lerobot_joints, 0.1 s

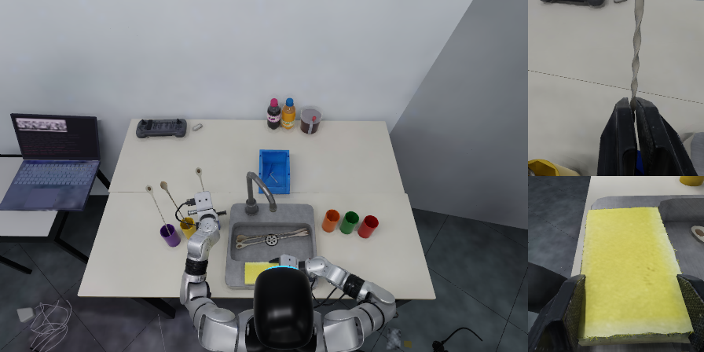R joints -33 -53 53 -17 36 9 34, 200 21 61, 0 91 -41, 100 0 0, 58. L joints -41 34 3 -4 -53 57 39, 423 239 142, 88 23 -42, 25 -97 -1, 4. Camera -86 32 1086, 54 1 -84, 0 -100 -1
{"right_j1.pos": -33.2, "right_j2.pos": -52.7, "right_j3.pos": 53.4, "right_j4.pos": -17.4, "right_j5.pos": 36.4, "right_j6.pos": 8.7, "right_j7.pos": 34.4, "right_grip.pos": 70, "left_j1.pos": -41.1, "left_j2.pos": 33.9, "left_j3.pos": 2.7, "left_j4.pos": -4.2, "left_j5.pos": -53.4, "left_j6.pos": 56.6, "left_j7.pos": 38.9, "left_grip.pos": 5}

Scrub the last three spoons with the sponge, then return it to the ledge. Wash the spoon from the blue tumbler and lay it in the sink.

{"right_j1.pos": -35.2, "right_j2.pos": -55.4, "right_j3.pos": 51.5, "right_j4.pos": -22.6, "right_j5.pos": 40.5, "right_j6.pos": 13.1, "right_j7.pos": 33.5, "right_grip.pos": 42, "left_j1.pos": -48.5, "left_j2.pos": 36.5, "left_j3.pos": 7.4, "left_j4.pos": -7.9, "left_j5.pos": -59.1, "left_j6.pos": 64.3, "left_j7.pos": 43.7, "left_grip.pos": 0}
